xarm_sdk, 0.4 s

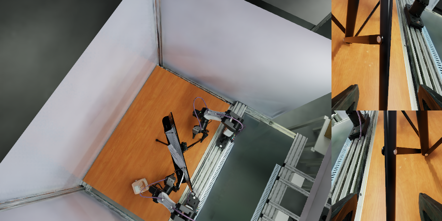R 185 -159 112, -14 92 -38, 94 0 -35, 60. L 183 151 111, -16 -91 -37, -93 1 37, 61. Camera 284 131 1734, 13 -21 -97, -86 -51 0
right.set_servo_cartesian([185.4, -158.8, 112.1, -136.9, -59.1, 51.3])
right.set_gripper_position(548)
left.set_servo_cartesian([182.5, 151.1, 111.1, 135.5, -58.5, -50.8])
left.set_gripper_position(557)

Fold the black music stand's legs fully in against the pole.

right.set_servo_cartesian([174.4, -151.1, 70.3, -136.7, -59.2, 51.4])
right.set_gripper_position(552)
left.set_servo_cartesian([175.5, 144.2, 74.4, 136.9, -60.3, -51.9])
left.set_gripper_position(552)
